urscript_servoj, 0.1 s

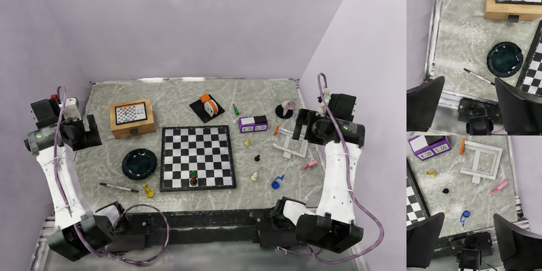R joints -19 62 76 -67 -3 -3, 229 -376 266, 59 -15 -80, -26 -97 0, 85. L joints 25 63 75 -66 6 9, 226 398 259, 58 14 -81, 24 -97 0, 85. Camera -173 22 953, 52 -4 -86, -4 -100 2
servoj([-0.3298, 1.0843, 1.3181, -1.1626, -0.0472, -0.0452]) # right
rq_move(0) # right
servoj([0.4333, 1.1005, 1.3096, -1.1573, 0.1087, 0.1614]) # left
rq_move(0) # left

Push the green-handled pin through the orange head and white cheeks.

servoj([0.4375, 1.1011, 1.3364, -1.1682, 0.1283, 0.1732]) # left
